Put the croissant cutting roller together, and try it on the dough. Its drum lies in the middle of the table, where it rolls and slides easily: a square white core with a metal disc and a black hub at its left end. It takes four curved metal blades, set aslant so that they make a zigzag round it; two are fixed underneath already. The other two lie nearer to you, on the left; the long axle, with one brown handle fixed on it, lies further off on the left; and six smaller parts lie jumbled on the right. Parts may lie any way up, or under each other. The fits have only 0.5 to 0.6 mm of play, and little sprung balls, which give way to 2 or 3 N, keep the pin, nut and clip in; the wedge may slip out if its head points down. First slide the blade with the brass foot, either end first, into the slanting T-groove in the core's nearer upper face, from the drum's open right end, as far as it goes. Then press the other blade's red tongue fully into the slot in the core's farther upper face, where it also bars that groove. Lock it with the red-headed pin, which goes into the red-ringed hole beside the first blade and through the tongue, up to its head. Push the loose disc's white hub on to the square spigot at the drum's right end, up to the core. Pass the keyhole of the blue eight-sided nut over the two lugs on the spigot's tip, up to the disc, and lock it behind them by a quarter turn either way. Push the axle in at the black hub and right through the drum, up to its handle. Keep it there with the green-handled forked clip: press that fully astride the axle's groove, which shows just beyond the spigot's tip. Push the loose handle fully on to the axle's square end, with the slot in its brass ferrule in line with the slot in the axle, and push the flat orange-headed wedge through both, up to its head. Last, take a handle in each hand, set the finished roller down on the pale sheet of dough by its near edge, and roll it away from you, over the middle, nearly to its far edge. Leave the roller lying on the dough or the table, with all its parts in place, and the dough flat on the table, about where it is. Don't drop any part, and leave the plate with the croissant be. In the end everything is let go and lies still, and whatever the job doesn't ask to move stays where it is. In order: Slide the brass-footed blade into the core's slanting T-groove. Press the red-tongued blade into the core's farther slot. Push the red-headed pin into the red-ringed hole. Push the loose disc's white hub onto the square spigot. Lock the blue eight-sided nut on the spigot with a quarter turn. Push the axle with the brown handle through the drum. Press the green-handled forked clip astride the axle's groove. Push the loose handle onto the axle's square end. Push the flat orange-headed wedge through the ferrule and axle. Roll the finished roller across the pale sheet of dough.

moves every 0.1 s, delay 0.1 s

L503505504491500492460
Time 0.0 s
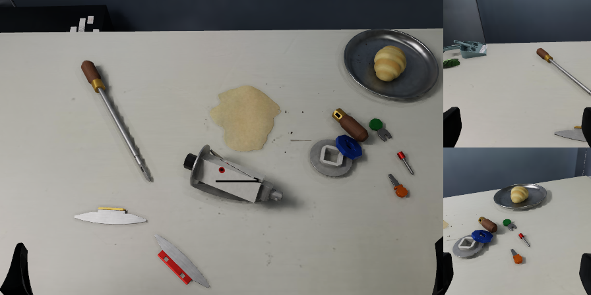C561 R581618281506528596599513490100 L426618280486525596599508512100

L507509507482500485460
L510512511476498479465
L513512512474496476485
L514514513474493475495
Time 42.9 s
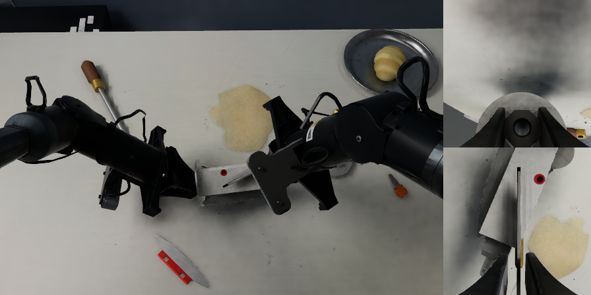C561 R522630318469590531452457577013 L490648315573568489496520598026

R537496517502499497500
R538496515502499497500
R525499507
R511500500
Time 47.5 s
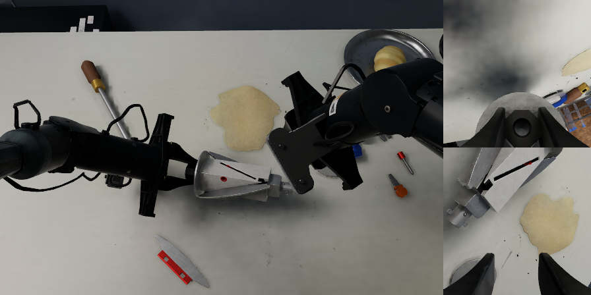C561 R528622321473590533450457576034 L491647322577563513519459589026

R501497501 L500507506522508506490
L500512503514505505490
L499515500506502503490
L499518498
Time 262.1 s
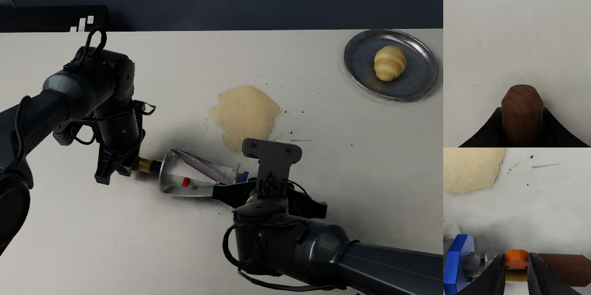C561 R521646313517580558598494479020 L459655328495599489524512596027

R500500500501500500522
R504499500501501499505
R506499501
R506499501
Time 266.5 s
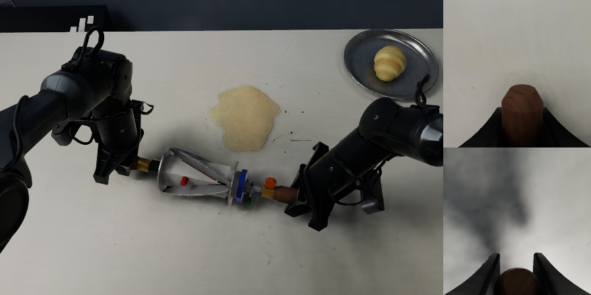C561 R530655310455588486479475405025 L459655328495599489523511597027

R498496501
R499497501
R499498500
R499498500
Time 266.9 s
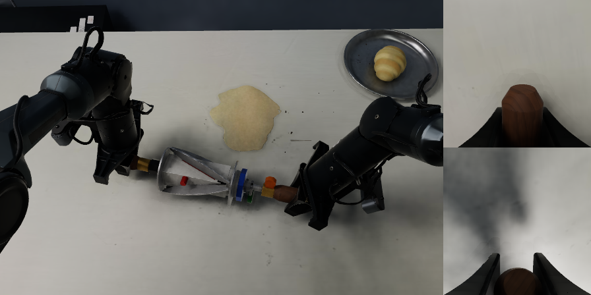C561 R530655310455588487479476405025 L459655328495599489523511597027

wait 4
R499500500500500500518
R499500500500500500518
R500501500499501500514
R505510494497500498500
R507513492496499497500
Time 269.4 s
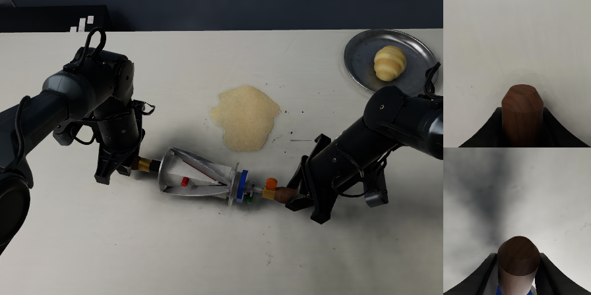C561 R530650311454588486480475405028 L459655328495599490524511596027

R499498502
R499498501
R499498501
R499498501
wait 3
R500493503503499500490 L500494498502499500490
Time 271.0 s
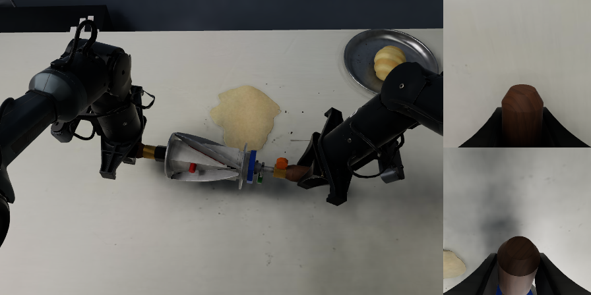C561 R535642319457590496486489402028 L463647331499600502517498599027

R524503531508498499490 L524502526509498499490
R524507529508499499490 L524505526509499500490
R523509528508500499490 L524507527509500500490
R521510526508500499490 L521508525508500500490
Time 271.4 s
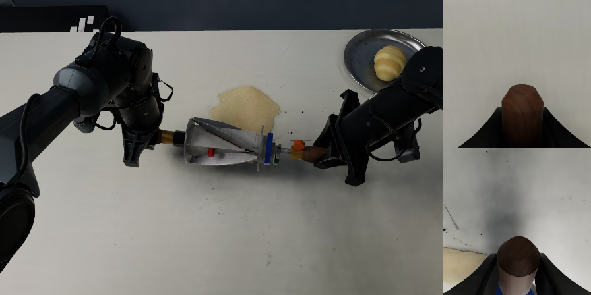C561 R542642327458591502488496401028 L471647339500599510514490598027

R518509525508500499490 L518508524508500500490
R513508520507500499490 L513506519507500500490
R510506516505500499490 L509504515506500500490
R505508512504500500490 L505506511504501501490
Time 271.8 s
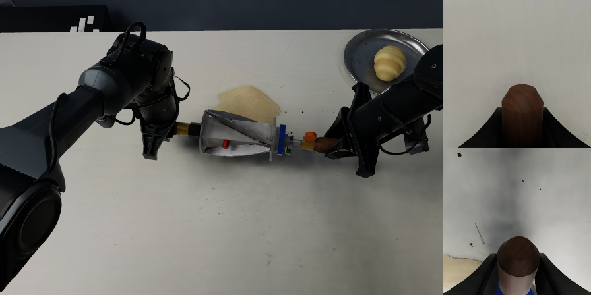C561 R548644333459591507488502401028 L476650345501599516514484598027

R503511509 L503509508503501501490
R502513508 L502511507
R501514506 L501511506
R501514505 L501511505
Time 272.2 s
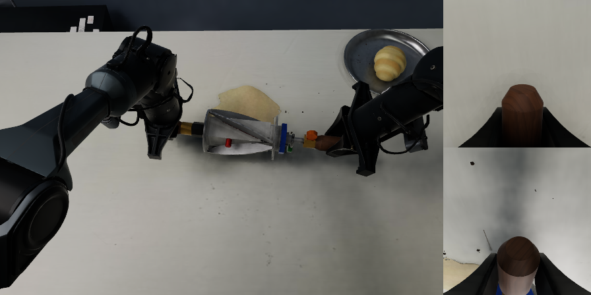C561 R549646335459591509489505401028 L477653346501598518513482598027

R500513504 L500510505
R500510503 L500507504
R500508502 L500505503
R500506502 L500503502
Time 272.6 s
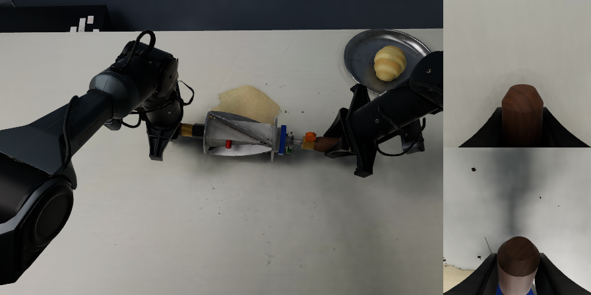C561 R549649335459591509489505401028 L477655347501598518513482597027

R500505502 L500502502
R500505502 L500502502
R500505502 L500502502
R500504501 L500502502
R500504500 L500502501
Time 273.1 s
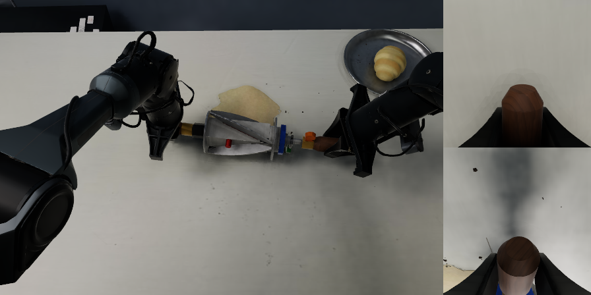C561 R549649336459591510488506401028 L477655348501598519514481597027

R500503500 L500502499
R500503499 L500502499
R500502499 L500503498
R501502499 L500502498
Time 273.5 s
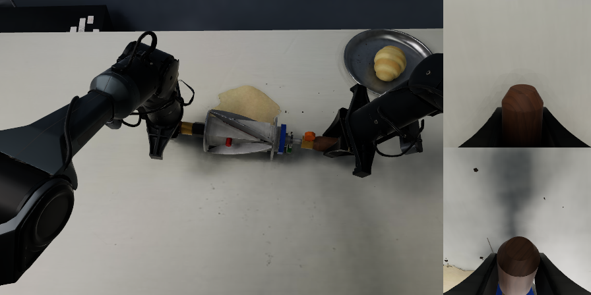C561 R549649336459590510488506401028 L477655348500598520514480597027

R501502499 L500502498
L500502498
L500502499
L500502499
R501502503 L501502502500500500490
R502502507502500499490 L501502507502500500490
R503502515504500499490 L503502514504500499490
R504501522506500498490 L504502521506500499490
R505501528508500498490 L505502527508500499490
R506501531509500498490 L505502530509500498490
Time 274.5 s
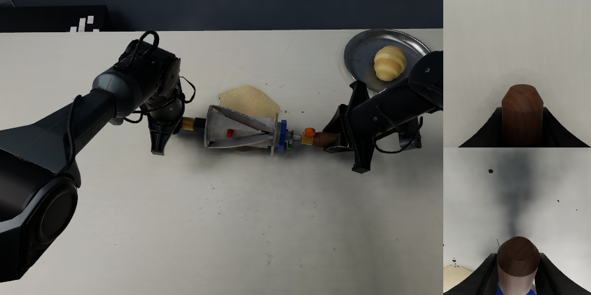C561 R549650340459590513488509401028 L478655352501597524514476596027

R505501531510500498490 L505502530509500498490
R505501531510500498490 L505502530508500499490
R505500532510500498490 L504502529508500499490
R506501533510500498490 L505503531509500498490
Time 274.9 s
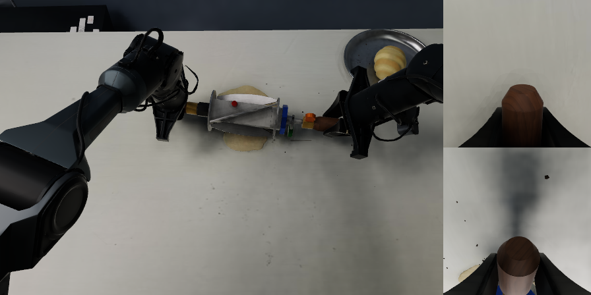C561 R550650349460589522489519402028 L479654361502594534514466593027

R506502532510500498490 L505505530509500498490
R505501532510500498490 L504505529508500498490
R505502532510500498490 L504506529508500498490
R505502532509500497490 L504507528507500498490
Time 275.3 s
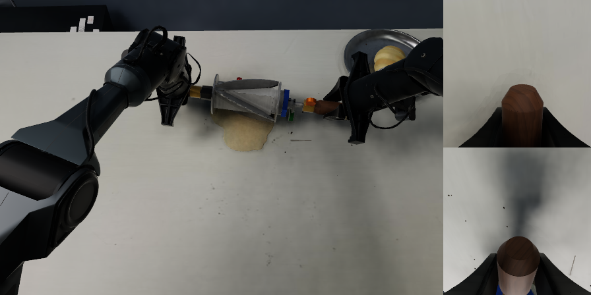C561 R552650358461587531489529405028 L481654371503590544514456589027

R505501531509500497490 L504508528507499498490
R505499531510500498490 L503508527507499498490
R503500521507500498490 L502508518504499499490
R502500512504500498490 L501509509
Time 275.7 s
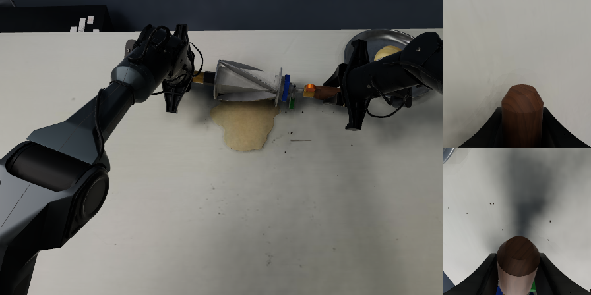C561 R553650367462584539489538408028 L482653381505585553513447584027

R501501505 L500510502
R500501503 L499509499
R500501502 L499509498
R500501502 L499509498
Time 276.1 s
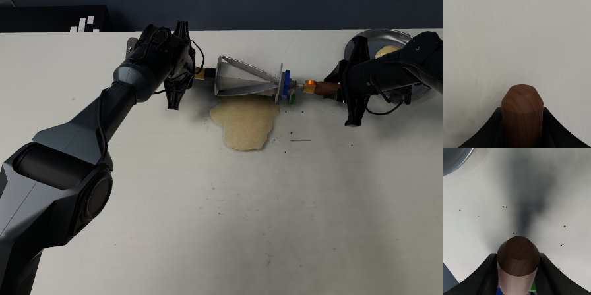C561 R553650369463583541488540409028 L482654383505584554513446583027

L499509498
L499508498
L499507498
L499506498
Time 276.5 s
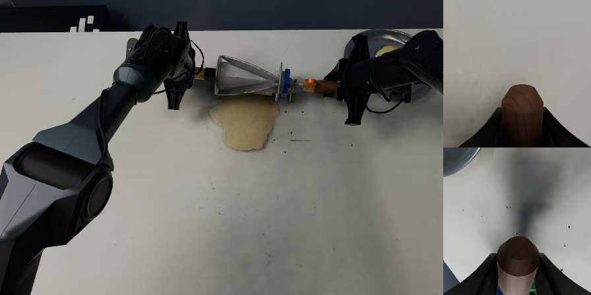C561 R553650370463583542489541409028 L482654383505584554512446583027

R499502499 L499506498
L499506498
L499505498
L499505498
L499505498
L499504498
L499504498
L500503499
L500503499
L500502499
L500502499
L500502499
L500502499
L500502499
L500502499
hold
L500502499
L500502498
R500498500 L500499499
R500496500 L500497500
R500496500 L500497500
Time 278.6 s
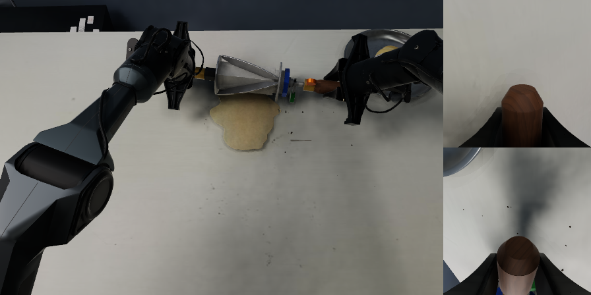C561 R553650370463583542489541409028 L482654383505584555512445583027

R499496500 L500498499
R499496500 L500498498
R499496500 L500498498
R499496500500499501528 L500498498500500500528
R500496500500499501528 L500498498500500500528
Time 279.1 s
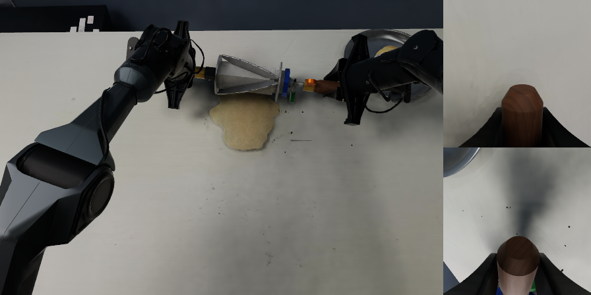C561 R553650370464583542488540409030 L482654383505584554513446583029

R500497500500499501522 L500498499500499499522
R500495501 L501491504502496496500
R500494501 L500492503502495496500
R501495501 L500492503502495496500
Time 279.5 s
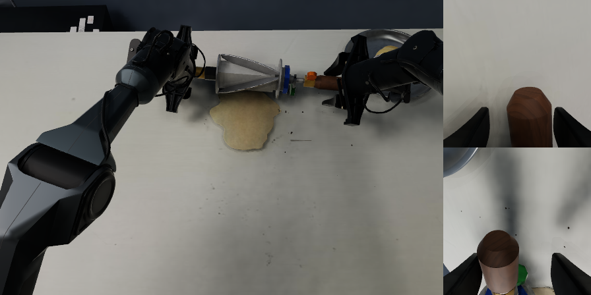C561 R553651370463583541489540409054 L482656382504585553518448583053

R501496501 L500493503501496496500
R501497500 L501493503501498497500
R501497500 L500493503
R501497500 L500494503
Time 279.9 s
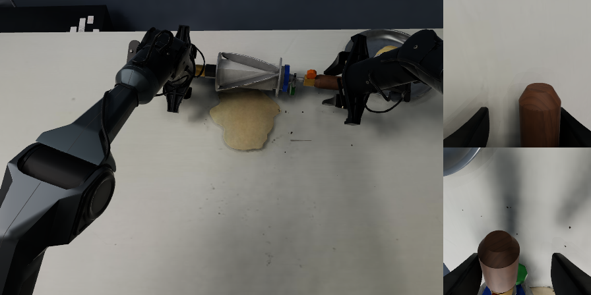C561 R553650370463583541490541409054 L482656382504585552515447584053

R501498500 L500494503
R500498500 L500494503
L500495503
L500495503
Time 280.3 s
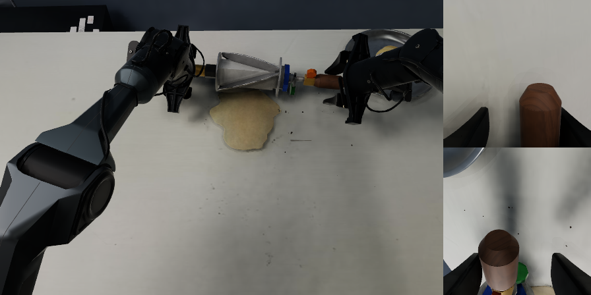C561 R554650370463583542489541409054 L482656382505585552513448584053

L500495503
L501495503
L501496503
L501496502
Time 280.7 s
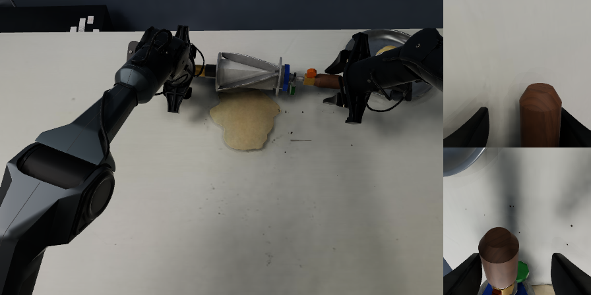C561 R554649370463583542489541409054 L482656382505586552513448585053

L500496502
L500497502
L501497502
L501497501
L501497501
L500498501
L500498501
L501498501
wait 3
R500501500500500500460 L500499501501500500460
R500501500500500500460 L500499501501500500460
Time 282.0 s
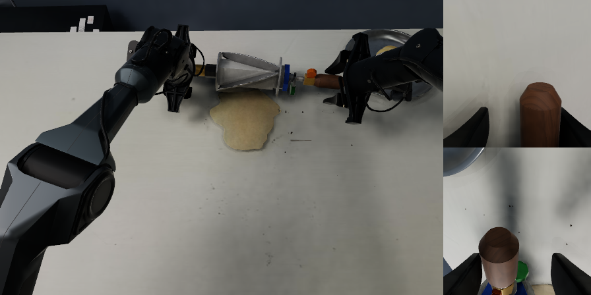C561 R554649370463583542489541410047 L482655382505585552513447584047

R500502500500500499461 L499502499500500501461
R500503499499500499474 L498507497498500501473
R500503499499500500474 L498507497498500501474
R500503499499500500474 L498506497498500501474
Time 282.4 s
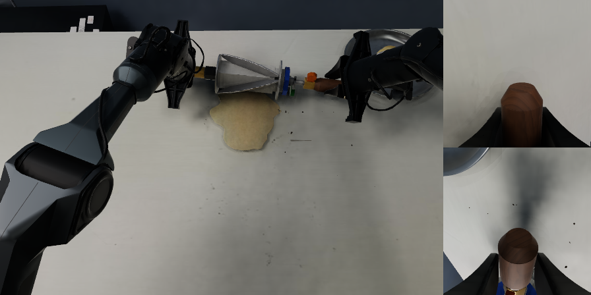C561 R554649371463582543488542410027 L482654383506584554512446583027

R499504496 L498507494
R499506493 L498508491
R499505491 L497507490
R498505490 L497507489
R498505490 L497508489
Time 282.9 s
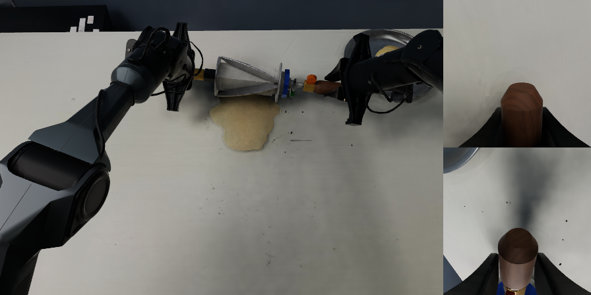C561 R553649369463583542488541410027 L482654381506584554513446583027

R498505490 L497508489
R499504494 L498508492
R500504497 L498508494
R500503499 L499508496
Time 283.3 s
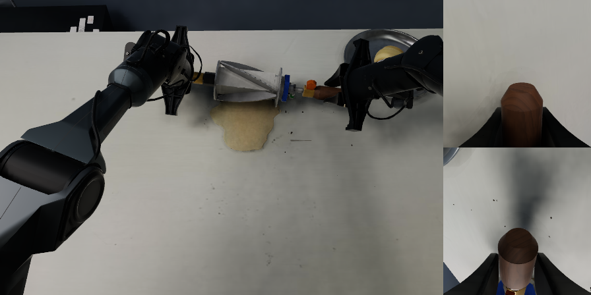C561 R553649366463583541488540409027 L482653379506584554514446583027

R501503500 L499508497
R501503500 L499508497
R501502500 L498508497
R500502500 L499508497
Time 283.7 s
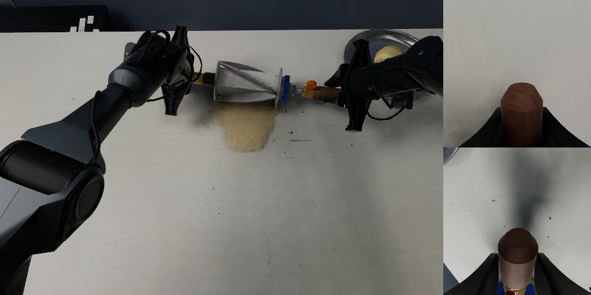C561 R553649366463583542488540409027 L482653379506584554514446583027

R500502500 L499507497
R500502500 L499507497
R501502500 L499507498
L499506498
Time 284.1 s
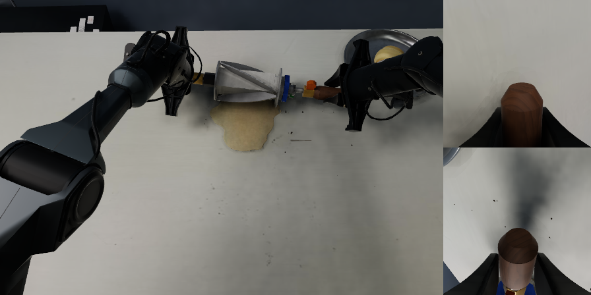C561 R553649366463583542488541409027 L482653379506584554513446583027

R500502499 L499505498
L499505498
L499505498
L499505498
L499504499
L499504499
L499504499
L500504499
L500503499
L500503499
L500503499
L500503499
L500503500
L500503499
L500503499
L500503500
L500503499
L500502499
R500498500 L500500500
R500496500 L500497500
R500496500 L500497500
R500496501 L500498500
R500496501 L500498500
R500496501 L500498500
R500496501501500500528 L500498500500500501528
R500496501501500500528 L500498500500500501528
R501496502501500500522 L500497500500500501522
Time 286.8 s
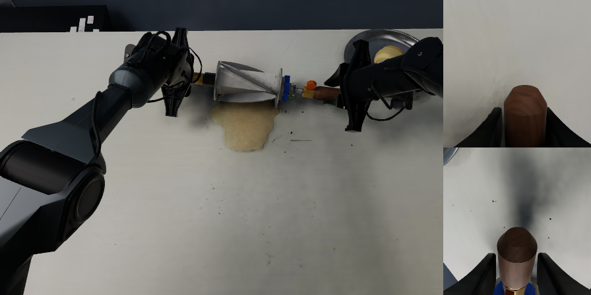C561 R553650365463583541488540409041 L481655379505585553513447584040

R500500500500500500500 L500500500500500500505
R500500500 L500500500500500500500
L500498500
hold
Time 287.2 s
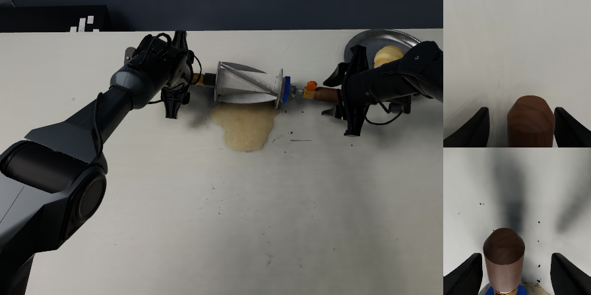C561 R553652364463584540489538408053 L481656379505585553512447584053

R500497502
R500496502
R500497502
R500495502 L500497500
R500494502 L500496500
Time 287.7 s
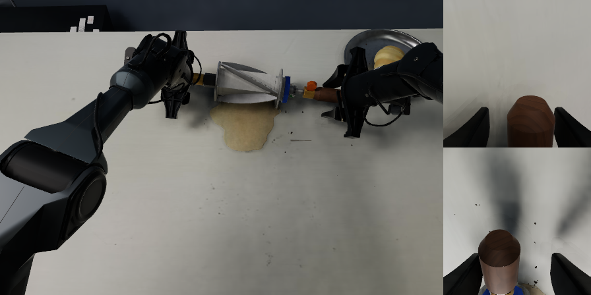C561 R552652364463584539490538408053 L481656379505585553512447584053

R500494502 L500496500
R500494502 L500496500
R500494502 L500496500
R500494503 L500496500
R500494503 L500496500
R500494502 L500497500
R500495503 L500497500
R500495502 L500497500
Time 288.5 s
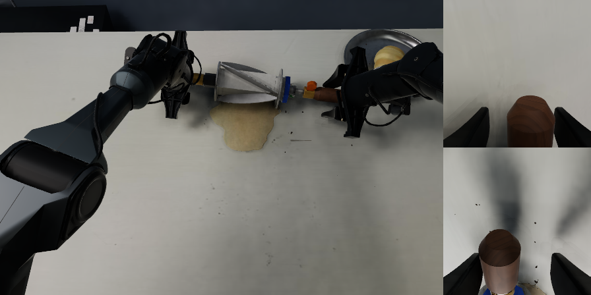C561 R552652364463584539489538408053 L481656379505585553512447584053

R500497502 L500497500
R500498501 L501497501
L501497501
L501497501
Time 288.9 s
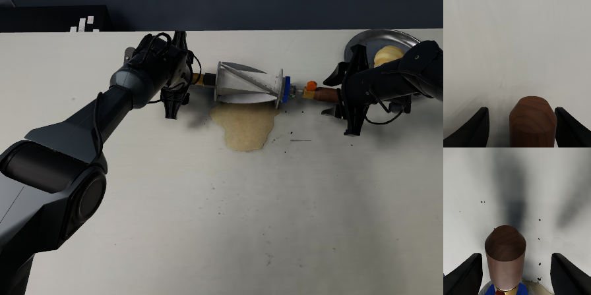C561 R552651364463584540489539409053 L481656378504585552512448584053

L501497502
L501498502
L501498501
L501498501
L501498502
R500496500 L501494501
R500493500 L501491501
R502491499499500500507 L501489499501500500507
R503491497499499500507 L500486498501500500507
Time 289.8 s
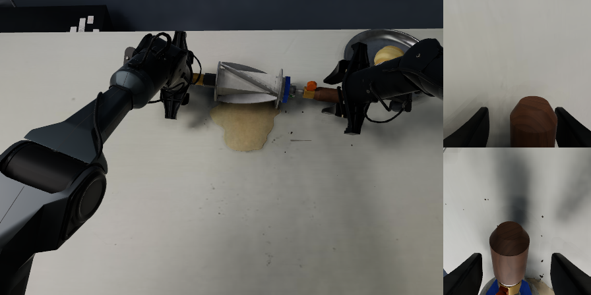C561 R552650365463584541488539409055 L481656378504585552513448585055

R505490494499499500514 L501482496501500499514
R508489493500500500511 L501479494502500499511
R512481490500501499509 L502468491503500498509
R514475485499500499505 L502457488504500498505
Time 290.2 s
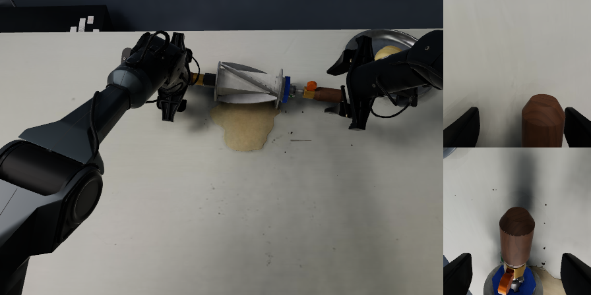C561 R553644364462583541489540409070 L480655375503587549513452586070

R514469480 L503445487505500497500
R513466477 L503438486505500497500
R511459473 L501432482505500497500
R509454469 L500428477505500497500
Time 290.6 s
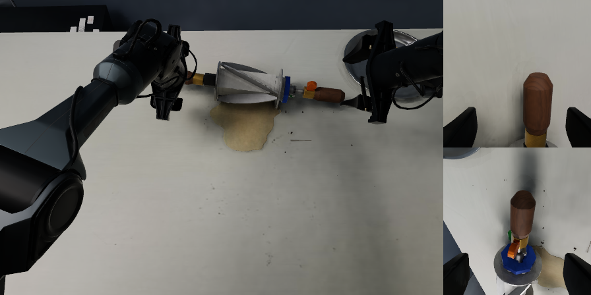C561 R557632359462583542489541409074 L479643368502588548514452587073

R506470477 L501446485505500497500
R504489486 L503465494505500498500
R503504494 L503480501505500498500
R504508497 L503486503504500498500
